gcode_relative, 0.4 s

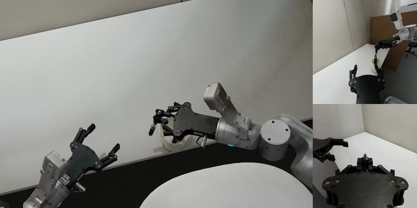R 417 4 269, 46 86 -21, 87 -49 -12, 11. L 395 144 241, 66 -74 -13, -75 -66 1, 70. Camera 106 70 1125, 37 -7 -93, -18 -98 0

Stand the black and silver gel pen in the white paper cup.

T1 G91 G1 X-20.2 Y-28.8 Z-7.1 A-8.4 B-13.4 C5.8 S0.0
T2 G91 G1 X0.3 Y0.0 Z0.1 A0.0 B0.0 C0.0 S70.1
